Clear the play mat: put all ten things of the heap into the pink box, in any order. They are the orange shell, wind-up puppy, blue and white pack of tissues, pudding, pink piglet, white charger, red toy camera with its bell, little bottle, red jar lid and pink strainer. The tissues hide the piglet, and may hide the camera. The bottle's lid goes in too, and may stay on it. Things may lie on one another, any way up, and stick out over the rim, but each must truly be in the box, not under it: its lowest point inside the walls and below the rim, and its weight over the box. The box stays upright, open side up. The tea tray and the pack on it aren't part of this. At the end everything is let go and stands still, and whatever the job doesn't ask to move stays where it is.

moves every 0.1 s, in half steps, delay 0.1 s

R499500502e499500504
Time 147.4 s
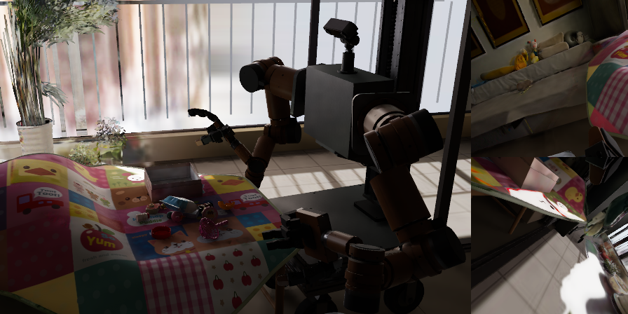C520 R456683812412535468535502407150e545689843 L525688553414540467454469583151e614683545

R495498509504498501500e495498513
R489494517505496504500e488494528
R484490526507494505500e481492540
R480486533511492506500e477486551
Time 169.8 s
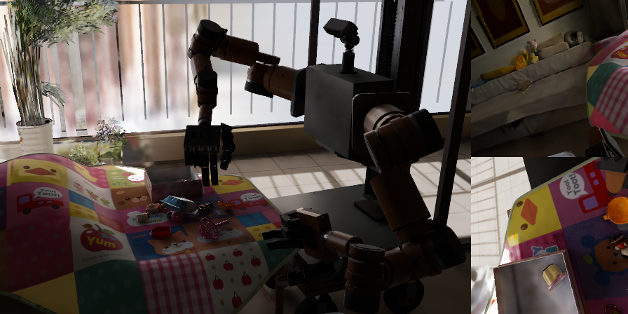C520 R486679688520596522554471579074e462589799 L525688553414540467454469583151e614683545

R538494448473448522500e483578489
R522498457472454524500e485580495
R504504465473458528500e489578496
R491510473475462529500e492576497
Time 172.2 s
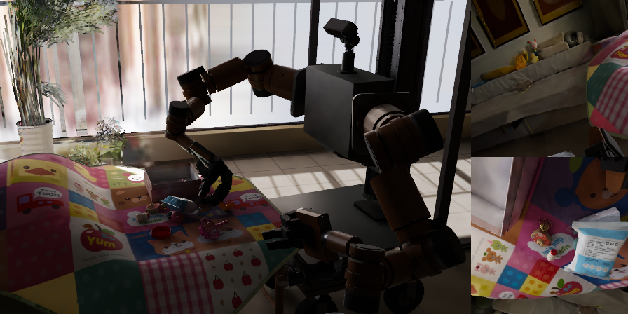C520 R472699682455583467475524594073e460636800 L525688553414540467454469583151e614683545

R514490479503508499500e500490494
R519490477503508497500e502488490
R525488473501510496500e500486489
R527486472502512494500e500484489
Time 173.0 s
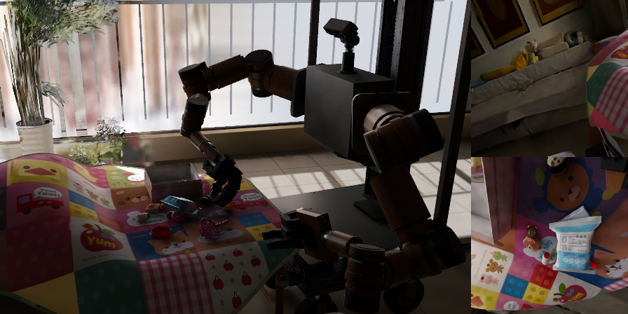C520 R482694671457588479496522598073e461630796 L525688553414540467454469583151e614683545

R538490484503516491500e502474484
R538492488503518491500e504474484
R538496495503520491500e504472484
R536498500504520489500e504470484
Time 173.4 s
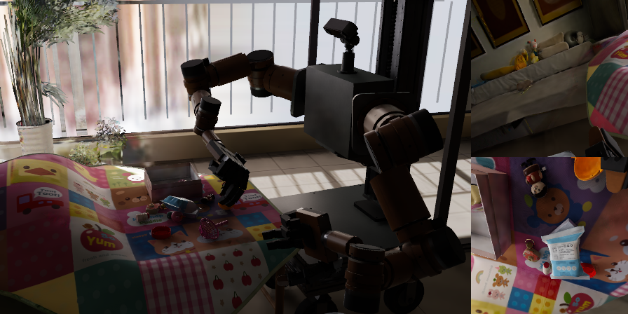C520 R491692669462592488514519597073e461623792 L525688553414540467454469583151e614683545

R531500507506520489500e504470484
R525502513506522489500e505468485
R519506518504522489500e505468485
R513506522502522494500e505466485
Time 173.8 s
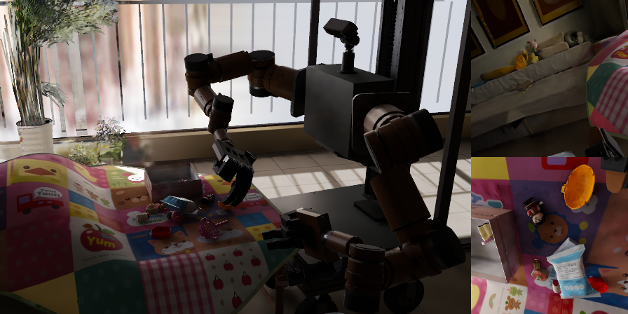C520 R495693671470595497531513594073e462617789 L525688553414540467454469583151e614683545

R506508530502522494500e507466486
R500508534503524492500e507464488
R491508537501524496500e509464486
R485506541501524496500e509464488
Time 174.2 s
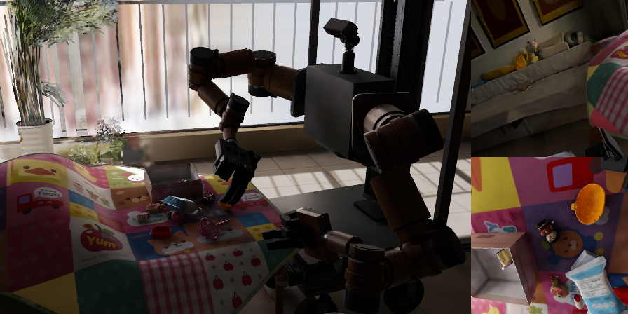C520 R494694679475597504551510585073e464609786 L525688553414540467454469583151e614683545

R477504545501524498500e508466490
R470502547501522498500e510466491
R466498547500522500500e509466493
R462494546497522501500e510470491
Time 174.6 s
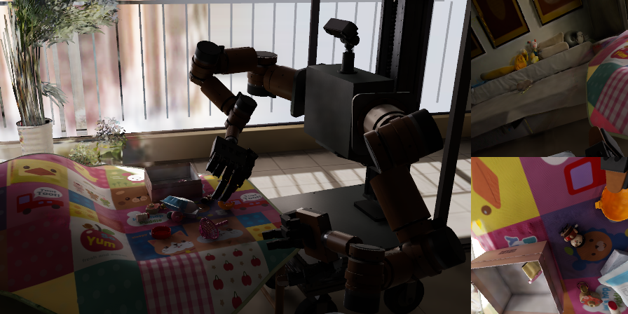C520 R487694689477597508566509575073e466602784 L525688553414540467454469583151e614683545

R462492546497520503500e510472491
R461490543496518505500e509474493
R462488541495518502500e509476493
R463486538497516503500e508478495
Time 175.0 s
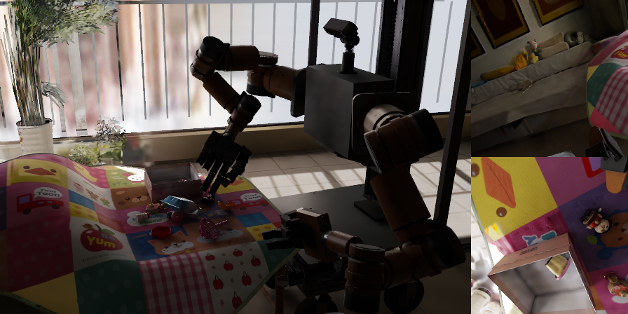C520 R480692697477597508575513565073e467598783 L525688553414540467454469583151e614683545

R467486533496512505500e508480496
R471486528496510505500e508484496
R477488523499508504500e505486498
R482490515497506501500e504490499
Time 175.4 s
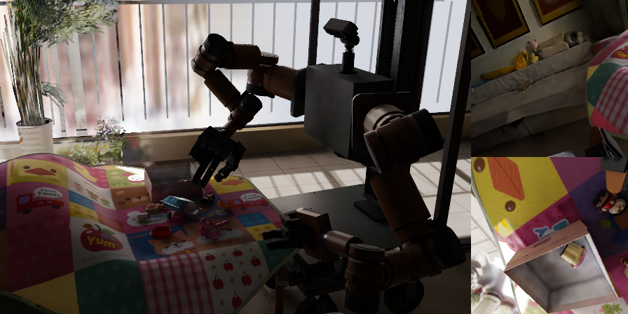C520 R473689704475597507580517558073e469594782 L525688553414540467454469583151e614683545

R488494509e503496499
R496498505e501498498
hold
hold
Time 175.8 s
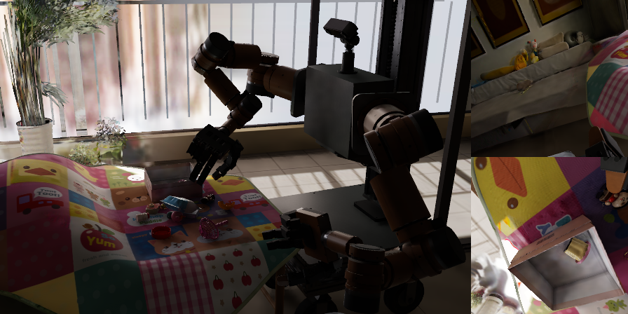C520 R473689705475597507580517557073e469593782 L525688553414540467454469583151e614683545

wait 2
R498508495499500502518
R495516490499500502518
R498524495502500501506
R500526500e509514480
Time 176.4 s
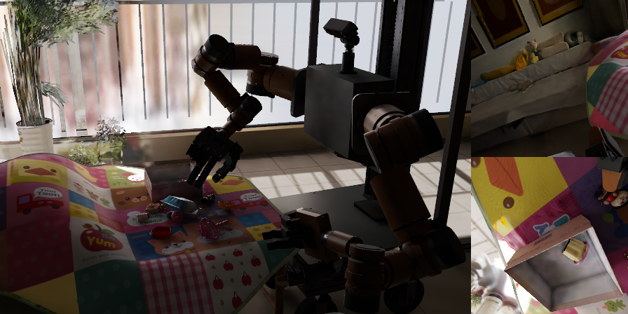C520 R472691703474596507580518557092e469596780 L525688553414540467454469583151e614683545

R500528500e510516478
R500528500
R500528500
R500528500
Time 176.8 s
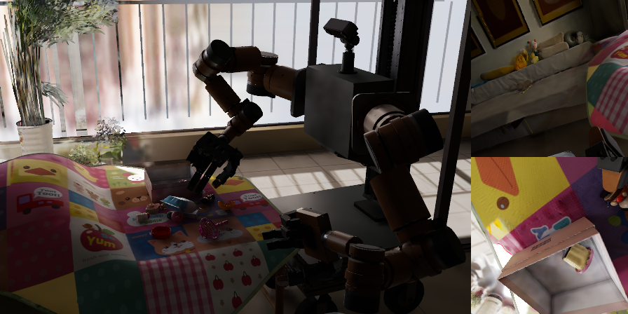C520 R472697703474596507580518557092e470600778 L525688553414540467454469583151e614683545

R502528501
R501528503
R499530502
R500528500e507522488
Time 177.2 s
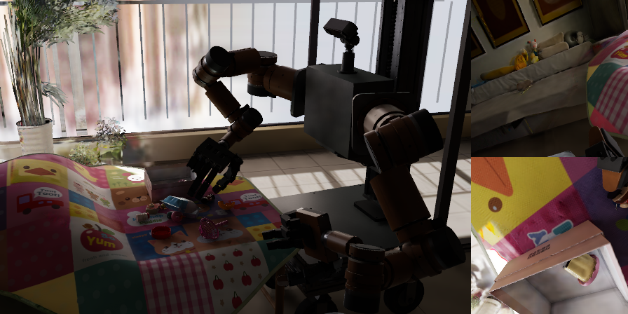C520 R472703703474596507580518557092e470605776 L525688553414540467454469583151e614683545

R500522500e506518489
R500518500
R500514500500502500476
R500510500500500500476
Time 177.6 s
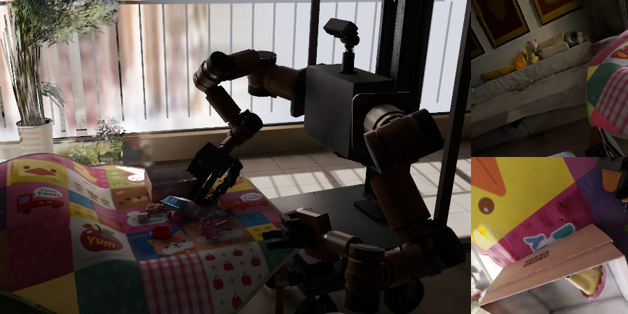C520 R472707703474596507580518557067e471609775 L525688553414540467454469583151e614683545

R502506501500500500472
R499504502500500500473
R500462500500500500495
R500422500
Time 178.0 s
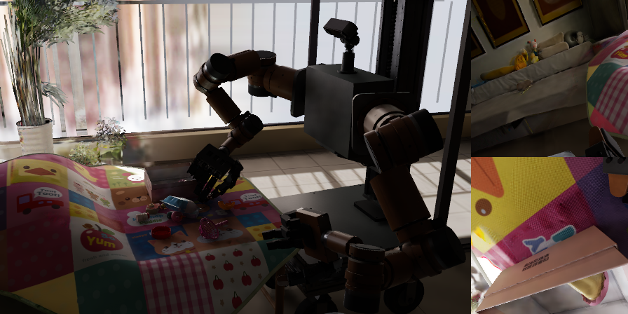C520 R472705704474596508580517557041e471606776 L525688553414540467454469583151e614683545

R499406497
R499404497
R499404497
R499404497
